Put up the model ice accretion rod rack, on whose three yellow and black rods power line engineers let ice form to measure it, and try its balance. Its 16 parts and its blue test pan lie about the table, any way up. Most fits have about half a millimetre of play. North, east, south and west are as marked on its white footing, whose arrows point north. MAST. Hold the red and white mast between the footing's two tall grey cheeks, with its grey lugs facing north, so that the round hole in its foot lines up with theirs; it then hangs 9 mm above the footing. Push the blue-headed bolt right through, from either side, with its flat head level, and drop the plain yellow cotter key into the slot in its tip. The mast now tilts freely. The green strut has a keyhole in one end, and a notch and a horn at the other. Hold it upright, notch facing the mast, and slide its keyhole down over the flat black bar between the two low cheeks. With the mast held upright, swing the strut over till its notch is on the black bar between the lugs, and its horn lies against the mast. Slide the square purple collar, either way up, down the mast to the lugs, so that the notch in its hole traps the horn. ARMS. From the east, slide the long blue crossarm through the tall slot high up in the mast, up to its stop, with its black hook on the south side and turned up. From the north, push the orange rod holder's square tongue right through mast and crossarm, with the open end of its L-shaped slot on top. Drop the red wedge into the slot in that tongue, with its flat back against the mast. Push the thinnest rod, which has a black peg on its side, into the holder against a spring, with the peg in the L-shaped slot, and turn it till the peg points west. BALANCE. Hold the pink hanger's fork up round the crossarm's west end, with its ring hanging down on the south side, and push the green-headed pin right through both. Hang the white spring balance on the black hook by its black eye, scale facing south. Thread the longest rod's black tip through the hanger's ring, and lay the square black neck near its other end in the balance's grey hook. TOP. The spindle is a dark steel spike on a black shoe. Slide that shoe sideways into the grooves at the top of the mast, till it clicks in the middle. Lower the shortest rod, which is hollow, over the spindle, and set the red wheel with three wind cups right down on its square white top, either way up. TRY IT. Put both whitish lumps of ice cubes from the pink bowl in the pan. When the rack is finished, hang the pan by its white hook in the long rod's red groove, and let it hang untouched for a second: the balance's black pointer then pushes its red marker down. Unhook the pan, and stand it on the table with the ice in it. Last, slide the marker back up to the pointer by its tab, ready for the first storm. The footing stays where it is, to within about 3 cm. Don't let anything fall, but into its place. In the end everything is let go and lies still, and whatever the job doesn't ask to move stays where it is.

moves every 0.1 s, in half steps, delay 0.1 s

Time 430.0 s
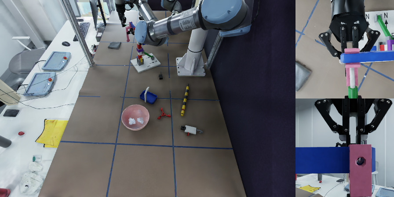C554 R446682565411499455455499589013 L442666562499600501545501411013

L508502504
L508502504
L508502504
L506502502
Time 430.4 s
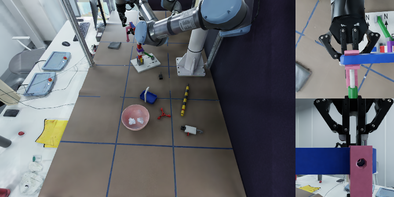C554 R446682565411498455455499589013 L443666562500600501545501411013

L506500502
L506500502
L506502502
L506502502
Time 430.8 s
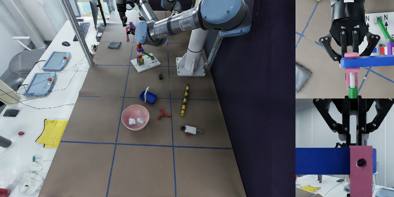C554 R446682565411498455455499589013 L444666563500600501545501411013

L506502502
L506502502
L508502502
L508502504
